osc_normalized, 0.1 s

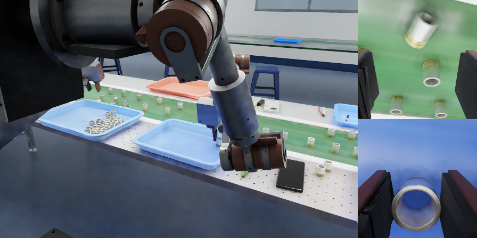R 487 -297 37, 25 4 -97, 13 -99 -1, 24. L 594 421 84, 36 7 -93, -21 98 -1, 44. Camera -392 -647 478, 80 47 -37, 51 -86 0

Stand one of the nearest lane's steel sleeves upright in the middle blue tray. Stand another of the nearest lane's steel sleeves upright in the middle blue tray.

[0.000, 0.000, 0.000, 0.000, 0.000, 0.000, 0.63, 0.004, 0.008, -0.048, 0.001, -0.037, -0.114, -0.25]
